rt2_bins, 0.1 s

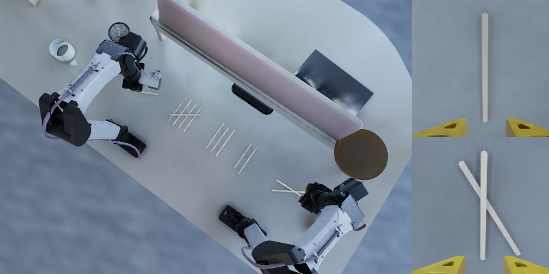R 242 -413 107, -1 1 -100, -100 -5 1, 21. L 223 358 107, -2 0 -100, -89 -46 1, 22. Camera 124 -43 964, 9 7 -99, 58 -81 -1

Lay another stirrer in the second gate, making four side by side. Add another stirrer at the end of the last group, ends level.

0 128 130 127 129 128 128 197 128 128 126 128 128 128 195
